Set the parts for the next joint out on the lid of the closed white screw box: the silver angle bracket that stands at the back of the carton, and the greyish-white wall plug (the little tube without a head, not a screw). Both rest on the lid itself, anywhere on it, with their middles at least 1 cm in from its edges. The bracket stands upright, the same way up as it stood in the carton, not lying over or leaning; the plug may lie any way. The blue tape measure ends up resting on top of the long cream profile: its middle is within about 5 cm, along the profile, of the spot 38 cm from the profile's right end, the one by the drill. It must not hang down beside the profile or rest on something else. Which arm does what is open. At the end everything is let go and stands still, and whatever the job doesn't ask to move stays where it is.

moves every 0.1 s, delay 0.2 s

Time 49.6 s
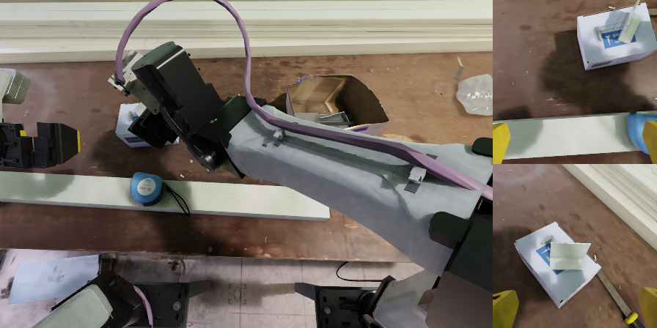C566 R454591324439551561559479578084 L412588304508583556599499489094

done
